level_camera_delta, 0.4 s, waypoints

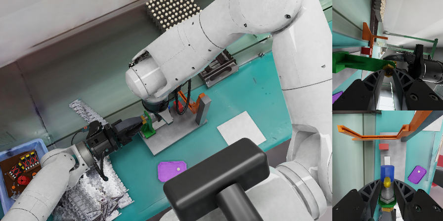R -32 918 342, 2 100 2, 55 1 -84, 24. L -75 915 313, 83 1 55, -9 -98 15, 25. Camera 1071, 0 93 36, 100 0 0

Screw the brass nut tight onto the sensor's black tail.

R500500500500500500494 L506500503500500500495
